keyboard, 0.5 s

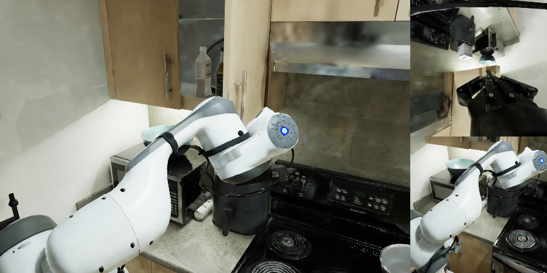R 85 352 844, -18 48 86, -98 2 -21, 0. Camera 965, 0 35 94, 100 0 0

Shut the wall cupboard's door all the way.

> a93 r1 w70 e3
